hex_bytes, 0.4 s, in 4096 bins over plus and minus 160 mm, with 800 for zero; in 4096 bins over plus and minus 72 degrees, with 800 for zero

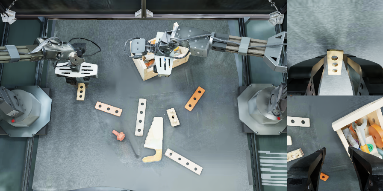R 45 886 381, -24 97 0, 1 0 100, 42. L -248 989 338, -1 98 -18, 100 1 -2, 28. Camera 1034, 0 96 29, 100 0 0

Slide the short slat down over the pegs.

8BC4E787D75291B9B6498618C006F978E80057FFFF
